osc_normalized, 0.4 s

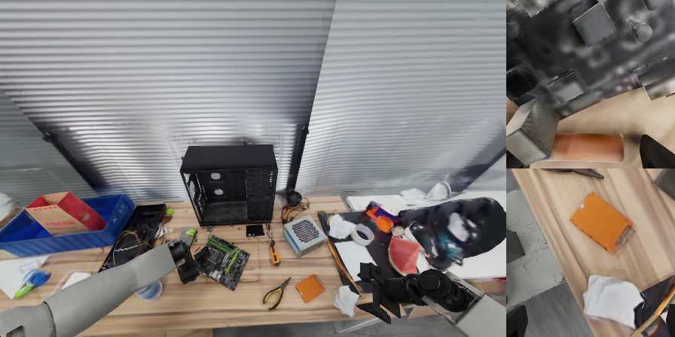R 310 -285 217, 20 45 -87, 90 -43 -1, 89. L 434 338 14, 0 -1 -100, -85 -53 0, 69. Base. Camera 154 60 886, 74 0 -67, 0 -100 0

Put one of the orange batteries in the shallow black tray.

[0.000, 0.000, 0.000, 0.000, 0.000, 0.000, -0.98, 0.008, 0.010, 0.007, 0.004, -0.003, 0.002, -0.18, 0.000, 0.000, 0.000]
